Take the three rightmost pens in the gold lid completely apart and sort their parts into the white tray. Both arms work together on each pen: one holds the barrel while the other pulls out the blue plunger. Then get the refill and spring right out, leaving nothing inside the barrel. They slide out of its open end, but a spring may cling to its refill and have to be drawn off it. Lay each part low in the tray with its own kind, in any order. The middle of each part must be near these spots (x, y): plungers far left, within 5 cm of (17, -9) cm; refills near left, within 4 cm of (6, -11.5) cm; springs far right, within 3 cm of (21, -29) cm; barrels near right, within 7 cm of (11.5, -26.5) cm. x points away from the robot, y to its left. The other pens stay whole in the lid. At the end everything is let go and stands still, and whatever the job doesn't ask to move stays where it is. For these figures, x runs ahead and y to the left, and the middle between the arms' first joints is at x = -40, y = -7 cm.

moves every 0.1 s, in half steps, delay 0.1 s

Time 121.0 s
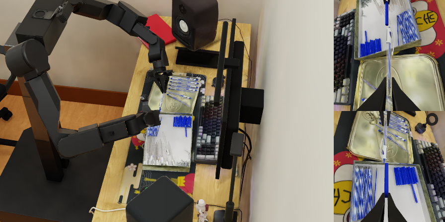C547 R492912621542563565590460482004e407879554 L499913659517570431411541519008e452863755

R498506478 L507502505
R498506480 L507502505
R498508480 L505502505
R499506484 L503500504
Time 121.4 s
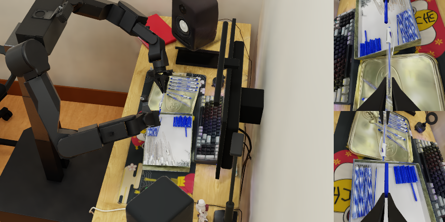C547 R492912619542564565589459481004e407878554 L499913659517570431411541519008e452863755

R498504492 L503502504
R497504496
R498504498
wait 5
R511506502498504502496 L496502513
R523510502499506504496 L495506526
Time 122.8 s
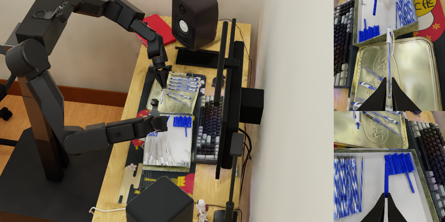C547 R505918618544569557590468470004e416877560 L499917673523574437410541514008e447862761

R561542520502512522496 L469506476516490499493
R540540518502506518496 L465486460520492500493
R518536517500500510496 L478470453524500497493
R507528517499498506496 L483468456530504498493
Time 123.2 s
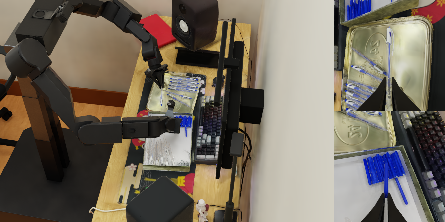C547 R515925618540573555591478464004e426874567 L496919674529585455409539513008e446863761

R504514518 L497466466525504495493
R504504522 L491474463516508497493
R505498524 L484490473511508502493
R505496525 L489492476506506501493
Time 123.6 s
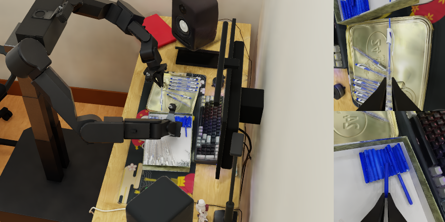C547 R514928617539574554591479464004e428873568 L496915672531590470409537519008e451863756

R505494524502498500514 L494492479
R505494524502498500511 L491494477502506500493
R503490524504496499509 L491500484
R501484524 L491502487
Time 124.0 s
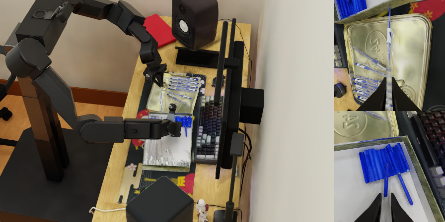C547 R514929618539574555591479464014e428873569 L496915672532591473410537521008e452863755

R497466515502498498510 L493514504492504502493
R492448512502498498510 L494526520488502502493
R494444511505498495506 L492530530480500504493
R492464500 L492530532475498505493
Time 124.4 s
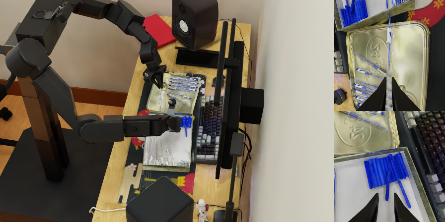C547 R514920621538574555591479465023e427874568 L496918672530586459410540519008e449863759

R488484492 L495520524478498504493
R491490494 L495514513482498504493
R494492499 L495510505488500502493
R496494501 L493510506495500503493
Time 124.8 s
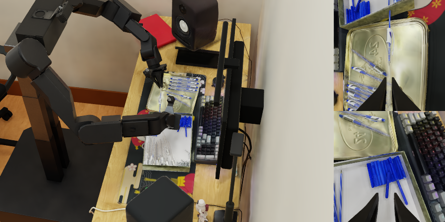C547 R513919620538574555591479465023e426875568 L496919675529581450410541514008e445863763

R496496499 L495508503
R496498499 L492508502e490512500
R496498499 L492508500e490512500
R496498499 L493508495
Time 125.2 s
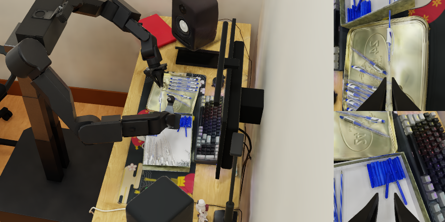C547 R513918620538574556591479465023e426875568 L496920676529581449410541513008e444863764

R496500499 L495504495
L495502497
L497500496
L495502497
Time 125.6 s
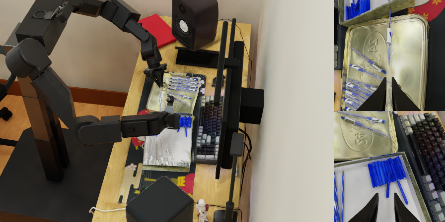C547 R512918620538574556591479465023e425875567 L496920676529581450409540513008e443864764

L497502496
L497500496
L499498496
L499498496
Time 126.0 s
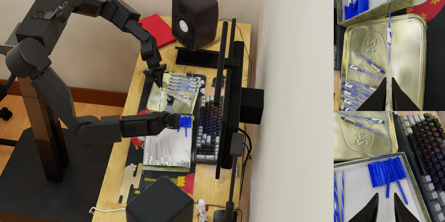C547 R512918620538573556591479465023e425875567 L495920676529581450409540513008e443864764

hold
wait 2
R490496500499498496500 L500500502490500500493
R478490502499494494500 L501500504482500502493
R462484506500492490500 L503504516476500505493
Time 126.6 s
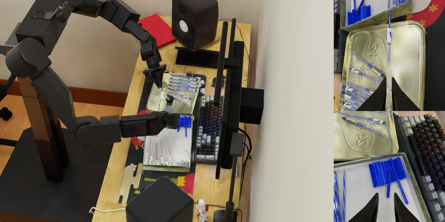C547 R510918620538573556592478467023e423876566 L494919673527577442409540511008e442864764

R457476509501490485500 L510504518472502504493
R451472510501486484500 L526498505484506501493
R451470510501486484500 L531492480494514499493
R455468509500488482500 L534472438497516496493
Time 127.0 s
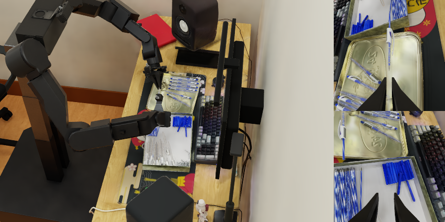C547 R501914621540569560591470473023e415879562 L495920673520568430409539512008e443865763

R453472511501488484500 L529458402499512494493
R461480510497490486500 L511466412501508496493
R473486508498492488500 L503476436
R487496509498494490500 L506484468504502497493
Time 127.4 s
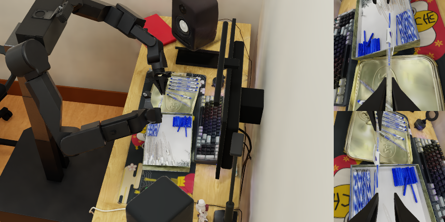C547 R493910623542565563590462480023e408881558 L498915656518568429410541517008e450867754

R495508507499496494500 L508484480
R502518510 L507486484
R506526509 L505488485
R508524511 L507490493
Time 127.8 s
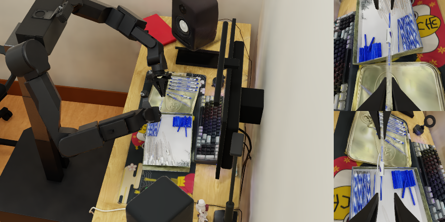C547 R493911623543564564589459481023e407881558 L498914653518569430410541517008e451867751

R508522511 L507490496
R509514513 L508490498
R507510515 L508492498
R506506517 L508492498
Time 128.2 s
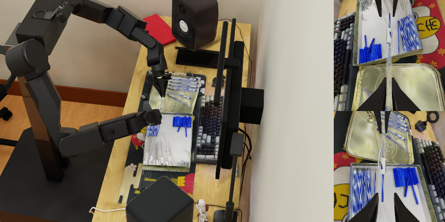C547 R493914623543564563589459480023e407881558 L498913653518569430410541517008e451867751

R505502515 L508492498
R505502515 L506494499
R505500515
R505502515
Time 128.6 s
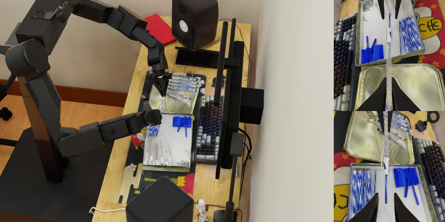C547 R494914624543564563589460480023e408881558 L499912653518569430411542517008e452867751

R504500511
R505498503
R504498499
hold
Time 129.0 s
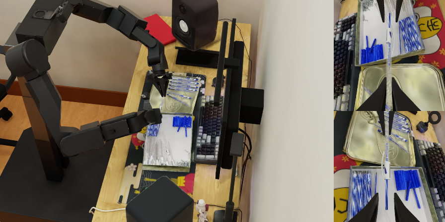C547 R494914625543564564589459481023e408882559 L499912653518569430411542517008e452867751

hold
hold
R498498502500500500477
R496498501500500500477
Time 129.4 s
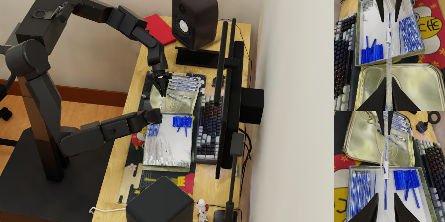C547 R494914625543564564589459481011e408882559 L499912653518569430411542517008e452867751

R496496503500500500489
R496498503
R498490500496500501500
R496482501490500502500
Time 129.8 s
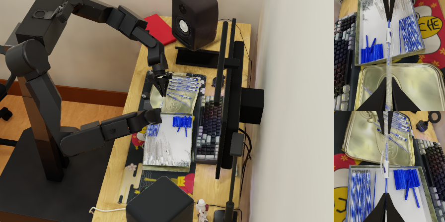C547 R494914625543566562590460481001e409881560 L499913653519569430411541517008e452867751

R498468502480498502499 L500496498498500500493
R501460504474498503499 L500496498494500501493
R502450508468498504499 L502498500484500503493
R503442514466498505499 L501502504476500505493
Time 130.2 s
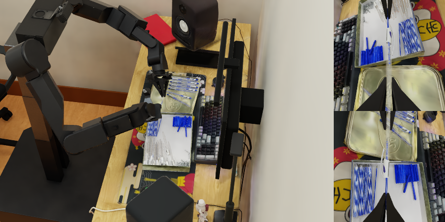C547 R493909623539580546592462488001e414879561 L499911651517565426410541516008e452867751

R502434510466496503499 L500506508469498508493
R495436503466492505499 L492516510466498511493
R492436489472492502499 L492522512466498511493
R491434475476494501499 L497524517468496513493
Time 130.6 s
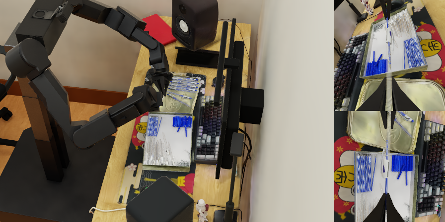C547 R493898622534591525594465499001e422871560 L498908649513541410409541506008e449869752

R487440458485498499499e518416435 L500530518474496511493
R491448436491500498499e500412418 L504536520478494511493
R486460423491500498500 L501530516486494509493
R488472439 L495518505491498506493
